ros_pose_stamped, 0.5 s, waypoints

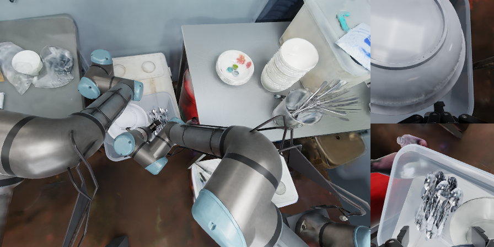R 559 82 -225, 39 -34 -86, -38 79 -48, 88. L 721 264 -231, -23 14 -96, -14 97 17, 0. Camera 259 88 701, 31 -18 -93, -22 -97 11
right_pose: {position: {x: 0.5591, y: 0.0817, z: -0.2250}, orientation: {x: -0.240, y: 0.934, z: -0.219, w: 0.150}}
right_gripper: {position: 0.0875}
left_pose: {position: {x: 0.7206, y: 0.2642, z: -0.2309}, orientation: {x: 0.080, y: -0.988, z: -0.080, w: 0.109}}
left_gripper: {position: 0.0000}

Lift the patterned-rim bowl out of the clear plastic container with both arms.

right_pose: {position: {x: 0.5677, y: 0.0905, z: -0.1806}, orientation: {x: -0.221, y: 0.937, z: -0.212, w: 0.171}}
right_gripper: {position: 0.0872}
left_pose: {position: {x: 0.7253, y: 0.2624, z: -0.1928}, orientation: {x: 0.064, y: -0.987, z: -0.072, w: 0.126}}
